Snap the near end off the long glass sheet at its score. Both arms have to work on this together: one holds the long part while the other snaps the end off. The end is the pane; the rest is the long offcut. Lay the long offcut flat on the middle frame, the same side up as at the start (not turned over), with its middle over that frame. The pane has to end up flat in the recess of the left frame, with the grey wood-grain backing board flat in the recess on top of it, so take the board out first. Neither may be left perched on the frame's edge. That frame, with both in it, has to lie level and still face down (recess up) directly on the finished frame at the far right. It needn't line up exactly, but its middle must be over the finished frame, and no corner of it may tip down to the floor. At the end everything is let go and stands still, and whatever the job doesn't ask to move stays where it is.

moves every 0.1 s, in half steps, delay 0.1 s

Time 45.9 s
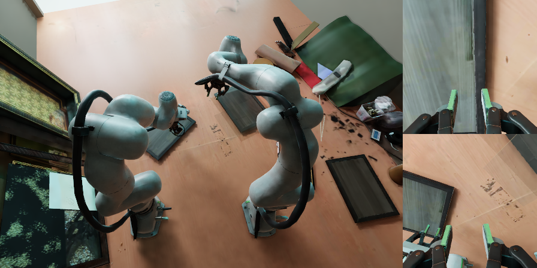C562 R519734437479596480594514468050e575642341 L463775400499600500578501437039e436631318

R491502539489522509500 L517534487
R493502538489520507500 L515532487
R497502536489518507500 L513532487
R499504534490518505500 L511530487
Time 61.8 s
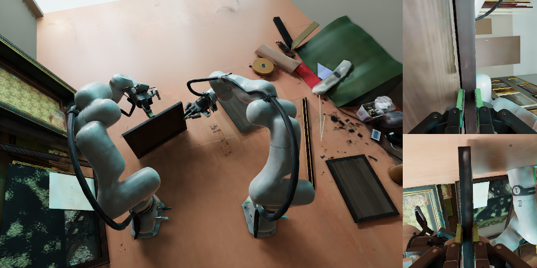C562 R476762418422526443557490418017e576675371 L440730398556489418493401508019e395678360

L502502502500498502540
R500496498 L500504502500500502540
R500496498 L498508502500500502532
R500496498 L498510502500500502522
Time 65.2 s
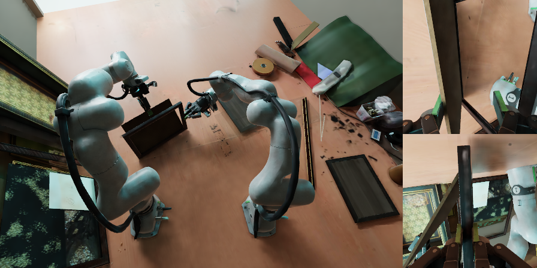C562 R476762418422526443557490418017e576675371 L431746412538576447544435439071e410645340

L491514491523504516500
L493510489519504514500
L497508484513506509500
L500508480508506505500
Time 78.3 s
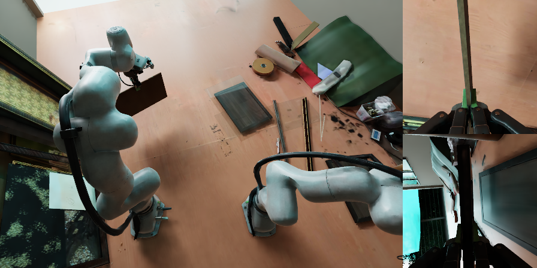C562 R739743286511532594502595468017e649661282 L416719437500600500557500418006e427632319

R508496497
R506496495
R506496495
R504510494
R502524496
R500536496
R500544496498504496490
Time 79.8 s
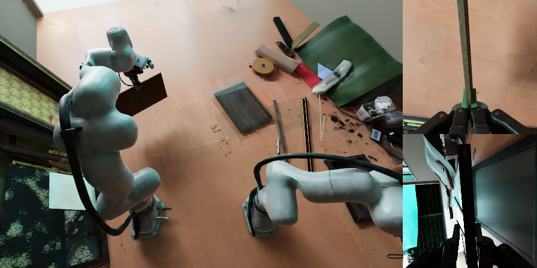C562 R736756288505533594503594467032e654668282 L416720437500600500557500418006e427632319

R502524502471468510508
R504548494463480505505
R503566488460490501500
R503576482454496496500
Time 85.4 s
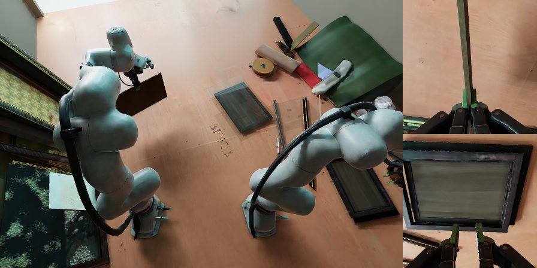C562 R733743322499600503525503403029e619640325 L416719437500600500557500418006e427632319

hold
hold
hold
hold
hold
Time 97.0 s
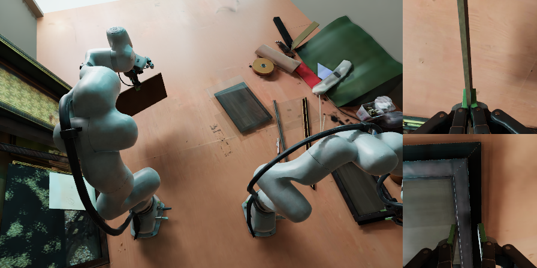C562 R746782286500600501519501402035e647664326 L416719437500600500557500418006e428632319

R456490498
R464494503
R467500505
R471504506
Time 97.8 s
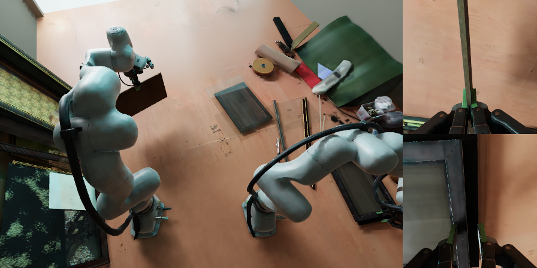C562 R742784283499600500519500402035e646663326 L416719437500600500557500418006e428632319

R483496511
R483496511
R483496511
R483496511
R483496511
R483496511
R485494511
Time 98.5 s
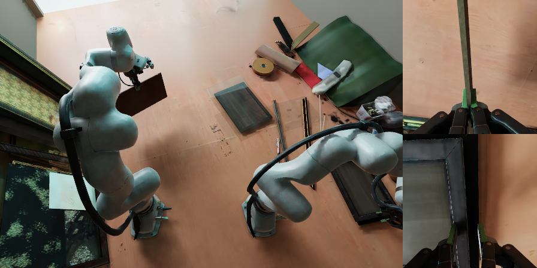C562 R741784284500600499519499402035e645663326 L416719437500600500557500418006e428632319

R489492507
R492494503
R494494499
R496496500
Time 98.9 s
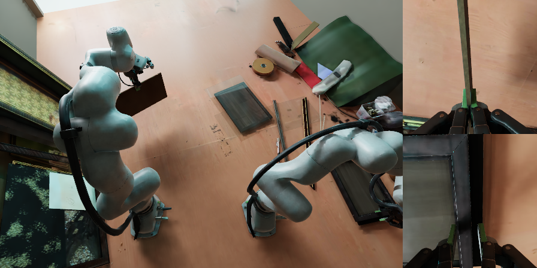C562 R740784285501600500519500402035e644661326 L416719437500600500557500418006e428632319

R496496500
R496496500
R496496500
R498496500
R498496500
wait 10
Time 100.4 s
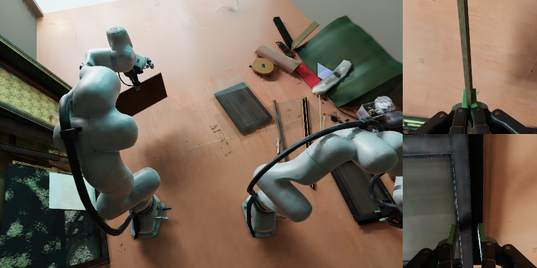C562 R740783285501600500519500402035e644661326 L416719437500600500557500418006e428632319

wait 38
R498504504
R495508508
R495512508
R496514504
R496516500
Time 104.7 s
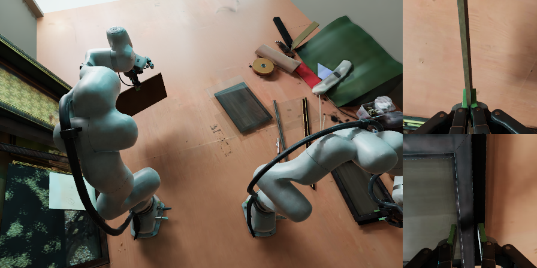C562 R740784286501600500520500402035e644661326 L416719437500600500557500418006e428632319

R498518498
R498514496
R500512496
R501510494498502500464
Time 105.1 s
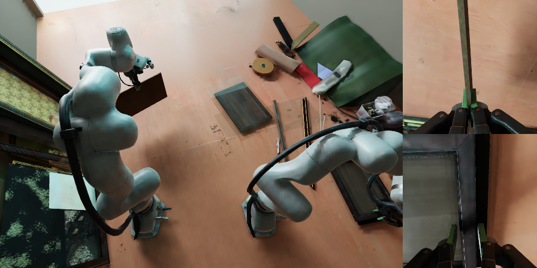C562 R739785286500600500520500402035e644661327 L416719437500600500557500418006e428632319

R502510494498502500464
R502510494498502500468
R500510496500500500479
R500510496500500500480
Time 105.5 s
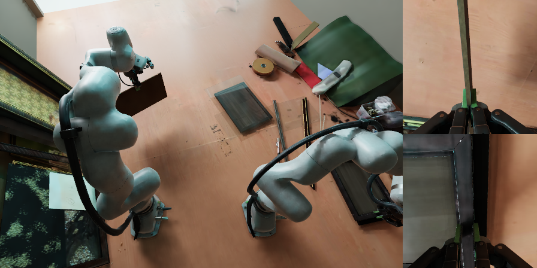C562 R739785286501600500519500402019e644661327 L416719437500600500557500418006e428632319

R500510496500500500480
R500510496
R500510496
R500510496
R500510496
R500510496
R500510496
R500510496
R500510496
R500510496
R500510496
R500510496
R500510496
R500510496
R502502496
R502496494
R502488494
R504482494
R509478491
R513474487
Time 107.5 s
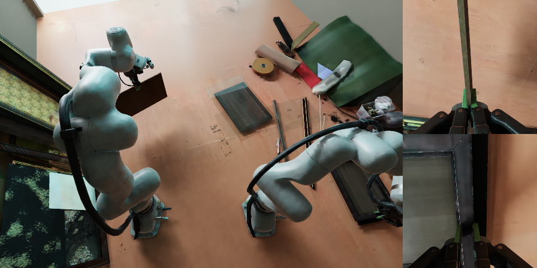C562 R739785286501600500519500402020e644661326 L416719437500600500557500418006e428632319

R521476484
R528476478
R534476475
R532480479
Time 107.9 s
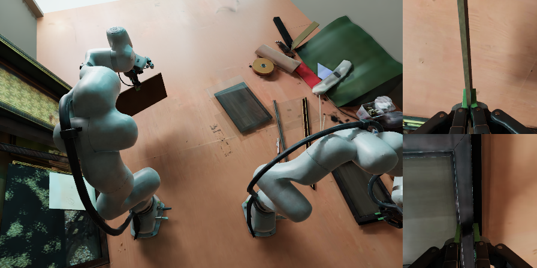C562 R741784284501600499518499402020e645661326 L416719437500600500557500418006e428632319

R527482486
R520488496
R518494502
R514500505
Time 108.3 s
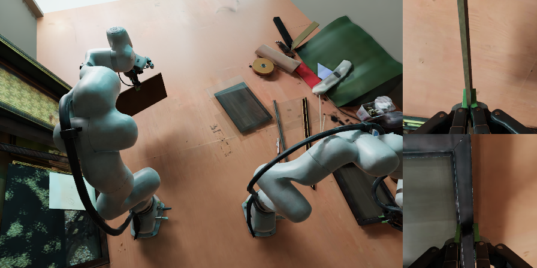C562 R743784280502600498518498402020e646663325 L416719437500600500557500418006e428632319

R512504505
R512500505
R509500507
R509500507
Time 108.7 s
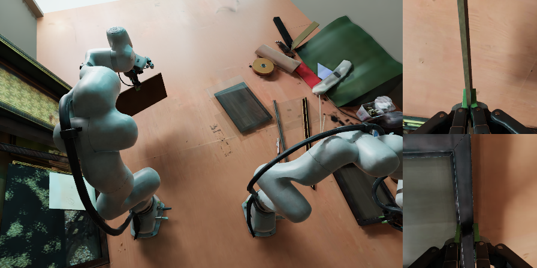C562 R744785280502600498518498402020e647664325 L416719437500600500557500418006e428632319

R509500507
R509500507
R509500507
R507500507
R505500506
R503500506
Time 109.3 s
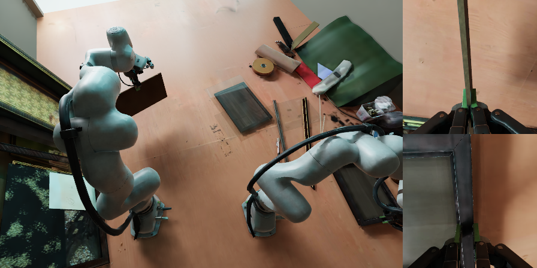C562 R745785280501600499519499402020e648664324 L416719437500600500557500418006e428632319

R501500506
R501500506
R499500506
R499500506502500502516
R499500506502500502516
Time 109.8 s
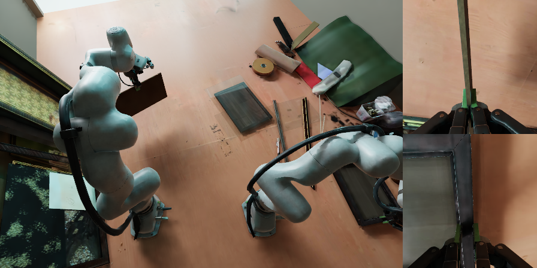C562 R745785280501600499519499402020e648665324 L416719437500600500557500418006e428632319

R499500506502500502516
R501496506502500500508
R503490506
R504488504
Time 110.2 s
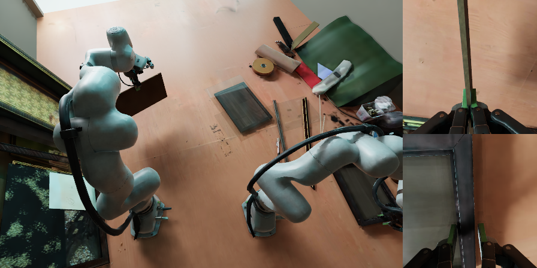C562 R745786280501600499519499402036e648666325 L416719437500600500557500418006e428632319

R502488504
R500488504
R500490504
R500490504
R500488504
R500462504
R500436504
R497408516502498500494
R490388529502498502494
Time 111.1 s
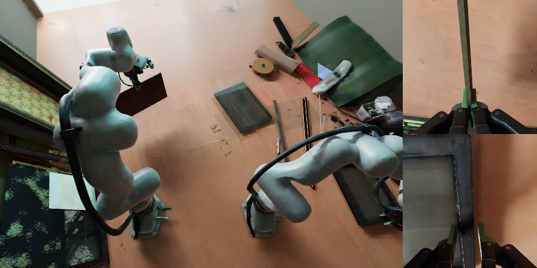C562 R746784280501600499519499402035e648665325 L416719437500600500557500418006e428632319

R481380563502496502495
R473378588
R467382606502496504500
R459388611
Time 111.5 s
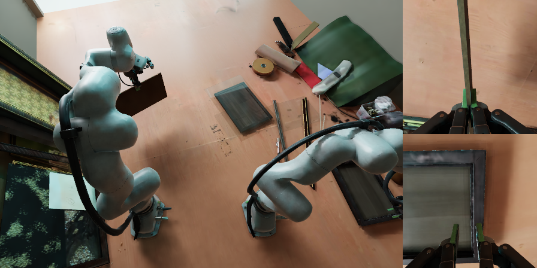C562 R748769289502600500522500402029e642659326 L416719437500600500557500418006e428632319

R455392609502498504500
R453394602502498504500
R452396598504498504500
R452396596504498504500
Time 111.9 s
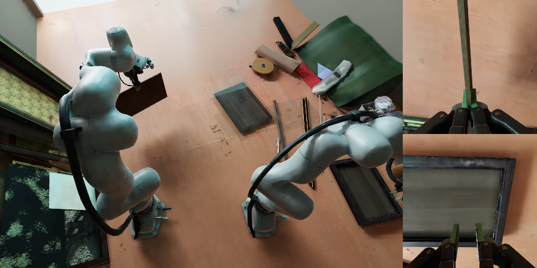C562 R746754307502600501525501403029e634652329 L416719437500600500557500418006e428632319

R459422563
R467450531
R472474504
R475486490498504504500
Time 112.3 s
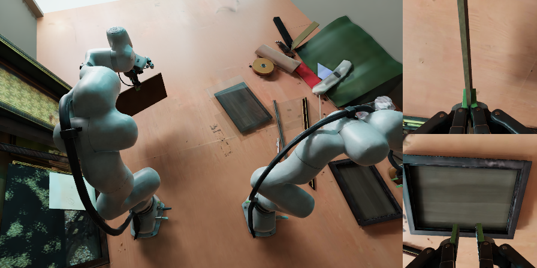C562 R744744318502600504528503404029e628647329 L416719437500600500557500418006e428632319

R477488490498504504500
R477490492
R477490492
R477490492
R477490492
R477490492
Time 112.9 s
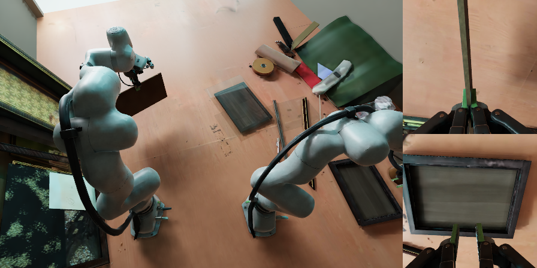C562 R744744317501600504527503404029e627647329 L416719437500600500557500418006e428632319

R478490496
R482490500
R486494503
R492496503
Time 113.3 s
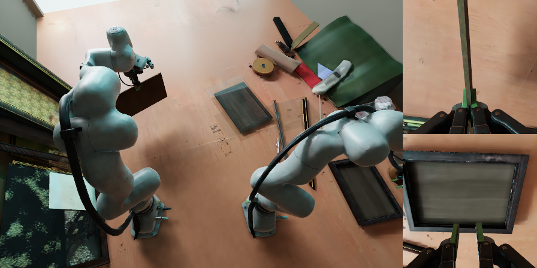C562 R741743316500600503526503403029e626646328 L416719437500600500557500418006e428632319

hold
hold
R504502498
R504504498
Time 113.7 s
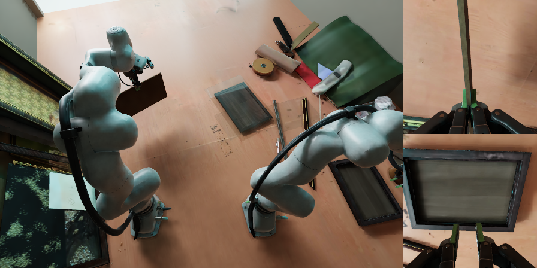C562 R740742317500600503526503403029e625645328 L416719437500600500557500418006e428632319

R504502498
R504502498
R504502500
R504502500
R506502499
R506502499
R506502499
R501506510498498500500e501504506
R489514541494492503500e495504516
R468528590487486507500e486506529
R440542645481476510500e472506544
R408556693475468514500e459506555
R373564728467460513500e444506564
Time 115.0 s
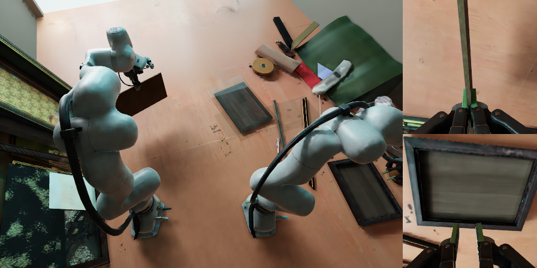C562 R734746331495600497534499406029e622645332 L416719437500600500557500418006e428632319

R339568745461452511500e428506568
R379548671471464506500e446504546
R355546669470460499500e436502545
R323546670464452495500e422502542
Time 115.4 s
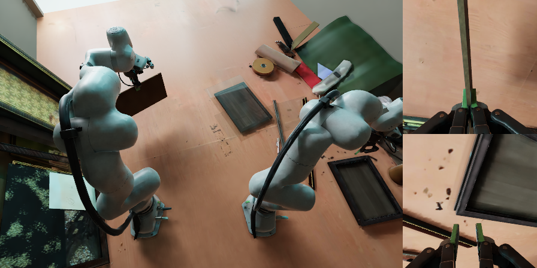C562 R712755367494597477554484418029e611646341 L416719437500600500557500418006e428632319

R269552697459438487500e398502544
R317540649471452490500e419502531
R289538647471446482500e405502528
R266534633472438474500e396502517
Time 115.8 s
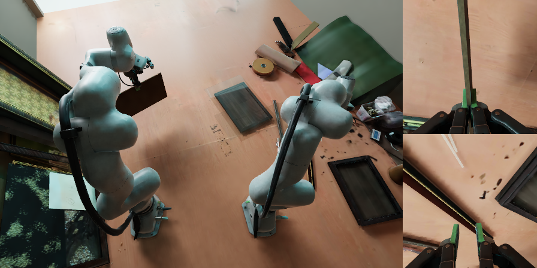C562 R680762395509591460573467441029e597646347 L416719437500600500557500418006e428632319

R326526590480452478500e425500510
R279526596482442472500e405500504
R248524591487432467500e394500493
R308516562492448475500e422500491
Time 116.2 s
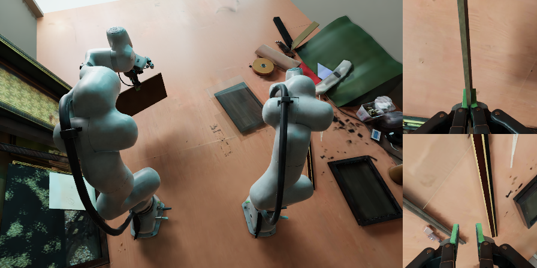C562 R646766414535583457581450470029e583647349 L416719437500600500557500418006e428632319

R266516557497440470500e407500480
R244514543503430466500e402498470
R200514533509418465500e393498455
R274512511508440475500e423498463
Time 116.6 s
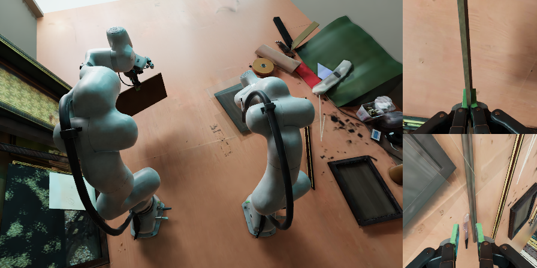C562 R607768426562574475576435499029e567647346 L416719437500600500557500418006e428632319

R276510493512440477500e425498458
R285508482516438481500e434498452
R270506469519432484500e434498446
R265508450521434488500e439496443
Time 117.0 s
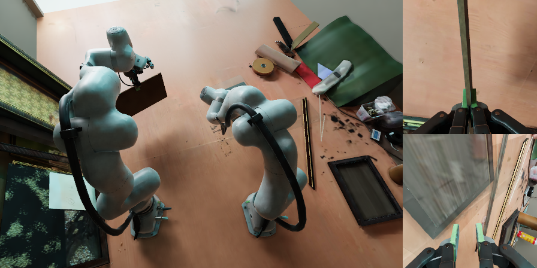C562 R567768427576565507563425518029e554647339 L416719437500600500557500418006e428632319

R294508443519442492500e448498445
R350508447512456495500e463498459
R415506463506472497500e480500474
R469508481502488498500e493500491
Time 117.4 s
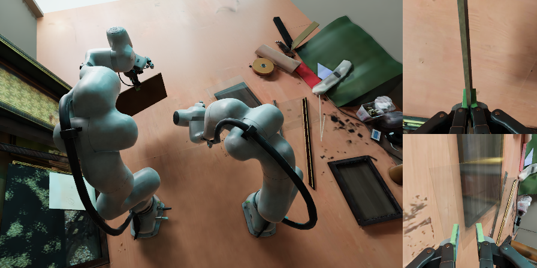C562 R533768419571559538553420527029e545646331 L416719437500600500557500418006e428632319

R503508492
R512510497
R512512497
R512512495
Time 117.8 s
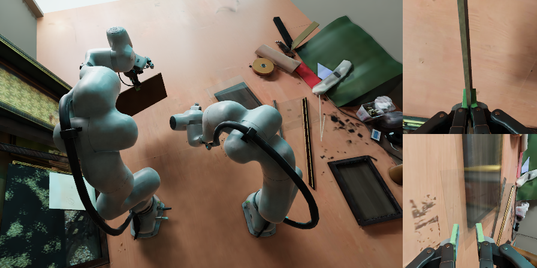C562 R530768418570558542551419528029e545646329 L416719437500600500557500418006e428632319

R512512495
R512512495494502498500
R512512495494502498500
R512512495494502498500
R512514495494502498500
R512514495
R510512495
R508512497
R506512497
R506512497
R506512497
R506512497
R504512496
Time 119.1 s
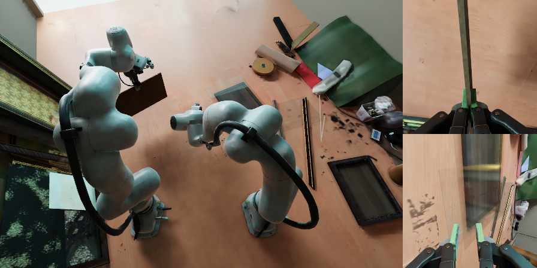C562 R531768418570558541551419527029e545646329 L416719437500600500557500418006e428632319

R500510496
R498508498
R496506498
R496504498
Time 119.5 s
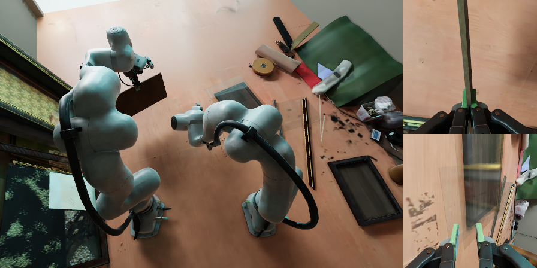C562 R531769417570558541551419529029e545646330 L416719437500600500557500418006e428632319

R496504500
R498504500
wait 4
R502528502
R508552505
R511576509500502502500
R511592515
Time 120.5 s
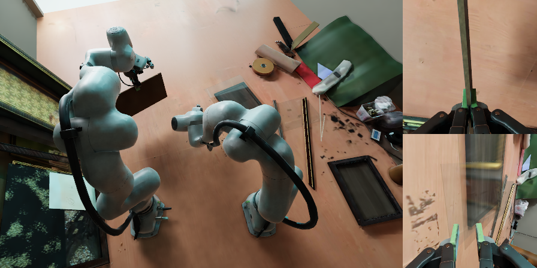C562 R533772417571558539549418530029e544648331 L416719437500600500557500418006e428632319

R508586519504502504500
R504574520506502504500
R502560524506500504500
R502548524506498504500
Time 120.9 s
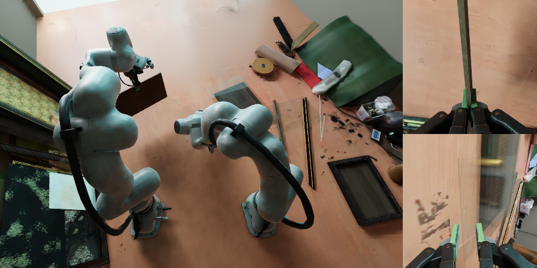C562 R536784417573558537550419530029e540653335 L416719437500600500557500418006e428632319

R504534526506498504500
R506524527508498505500
R508514529508496505500
R512508529508496505500
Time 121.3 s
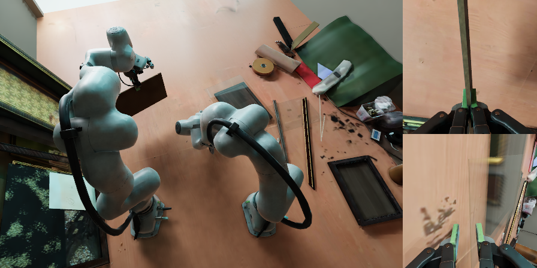C562 R537789418573558536550419530029e538656338 L416719437500600500557500418006e428632319

R514506527508496505500
R514506527506496504500
R512506523506494504500
R510506521506494504500
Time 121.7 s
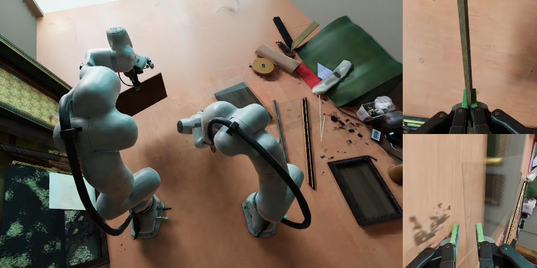C562 R540789420573558536550419529029e538657338 L416719437500600500557500418006e428632319

R512506519506494504500
R511506517506494504500
R507506515506494504500
R503506510506496504500
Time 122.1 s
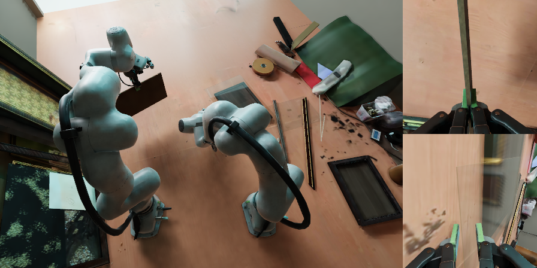C562 R541789422573558536550418529029e539657339 L416719437500600500557500418006e428632319

R501506508504496504492
R499508506504496504492
R499506506504496504473
R499506506503496506478
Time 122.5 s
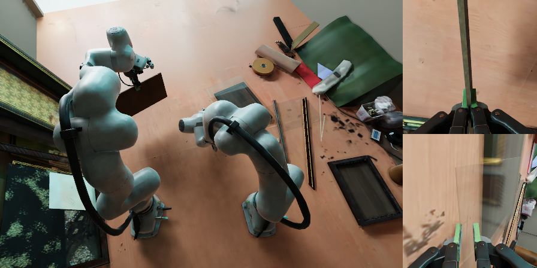C562 R542789422573558536550418529019e539657339 L416719437500600500557500418006e428632319

R499506508505496506483
R499504508505496506486
R499504508506496504486
R499504508506496504486
R499504508506496504490
R499504508506496504490
R499504508506496504490
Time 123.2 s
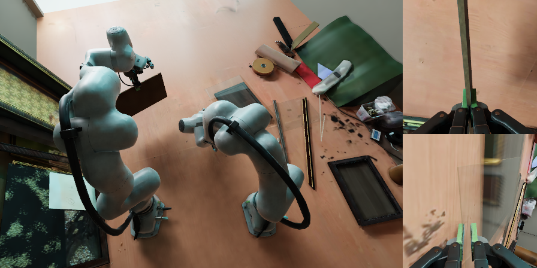C562 R542789422573558537550418529014e539657339 L416719437500600500557500418006e428632319

R499504506504496504490
R498504504502496504490
R496502500
R496502498
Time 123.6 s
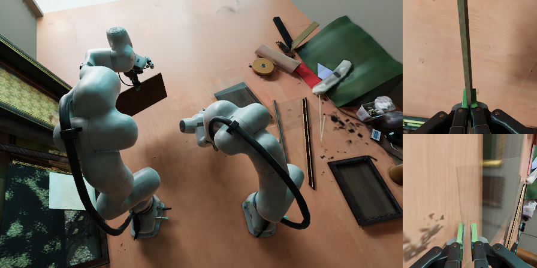C562 R542789423572558538551418528014e539657339 L416719437500600500557500418006e428632319

R496502498
R496502498
R496502498
R496502496
R496502496
R496502496
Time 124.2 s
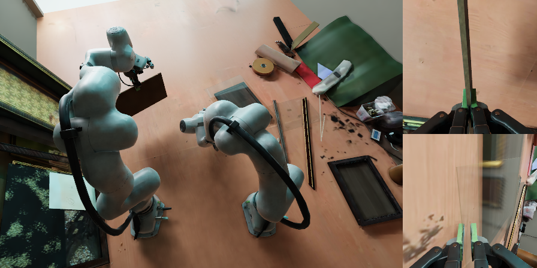C562 R542789423572558539551419528014e539657339 L416719437500600500557500418006e428632319

R496502496
R496502496
R498480496502500496490
R500458498505500490490
R506430501507500485490
R512404503512500479490
R521372508512502477490
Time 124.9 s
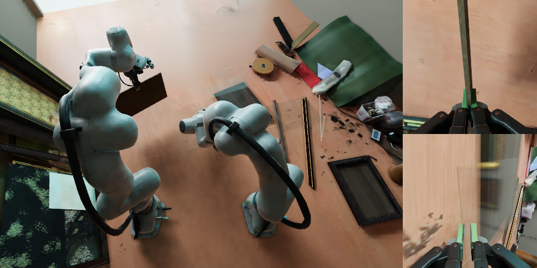C562 R541787423572556540549417527013e539655338 L416719437500600500557500418006e428632319

R529352508512502475488
R539332511510502477489
R545322510508504479491
R538362503505504482492
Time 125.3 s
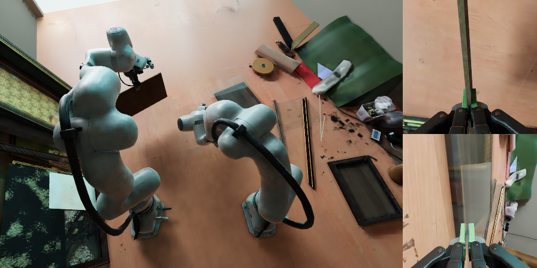C562 R543770426576548544542412523006e542650333 L416719437500600500557500418006e428632319

R530358497505504484494
R523350490505504484495
R517330489505504482500
R513312489505502482500
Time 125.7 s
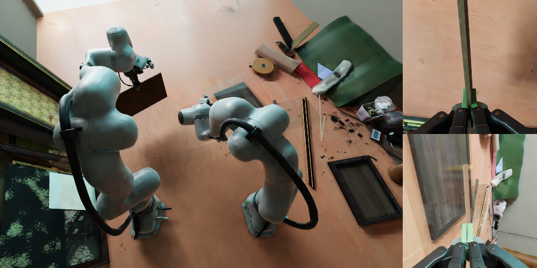C562 R546753428578544545539410520003e549643328 L416719437500600500557500418006e428632319

R515350489503502482496
R519346488503504482496
R521340488504504480496
R519368490504504480496
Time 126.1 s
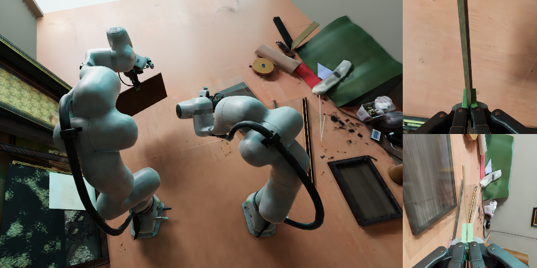C562 R546732427579540547536408518003e557637322 L416719437500600500557500418006e428632319

R517400491503504484496
R515432493501506486496
R515450493501506486496
R515456493501506486496
